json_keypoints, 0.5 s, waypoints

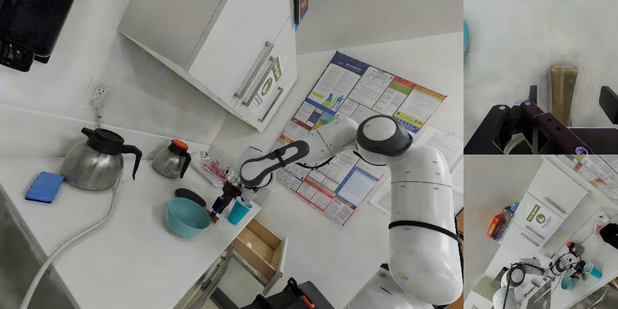R 562 52 40, -3 -1 -100, -44 90 0, 70. Camera 54 670 431, 71 -69 -15, -53 -66 53
{"arm": {"points": [565.0, 53.4, 159.6, 581.4, 11.6, 39.5, 542.0, 92.5, 39.7]}}

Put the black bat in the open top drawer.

{"arm": {"points": [574.8, 55.3, 131.9, 591.3, 18.7, 11.8, 556.6, 91.7, 11.9]}}
